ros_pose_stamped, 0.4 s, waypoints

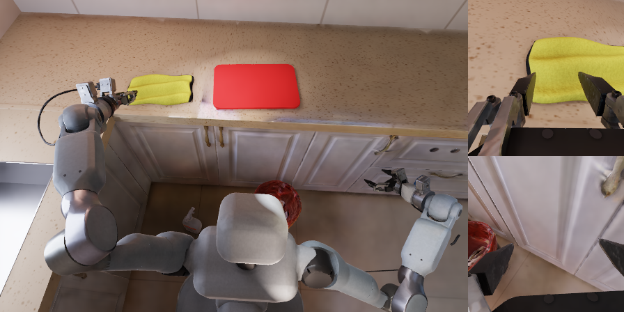R 420 -559 534, 69 42 -59, 52 -85 0, 101. L 539 457 859, 85 -6 -52, 4 -98 19, 52. Camera -138 31 1602, 50 3 -87, 6 -100 0
right_pose: {position: {x: 0.4198, y: -0.5587, z: 0.5341}, orientation: {x: -0.858, y: -0.240, z: -0.437, w: 0.124}}
right_gripper: {position: 0.1014}
left_pose: {position: {x: 0.5390, y: 0.4573, z: 0.8590}, orientation: {x: 0.869, y: 0.067, z: 0.484, w: 0.074}}
left_gripper: {position: 0.0516}

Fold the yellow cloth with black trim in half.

left_pose: {position: {x: 0.5717, y: 0.4877, z: 0.8662}, orientation: {x: 0.862, y: 0.115, z: 0.488, w: 0.078}}
left_gripper: {position: 0.0376}
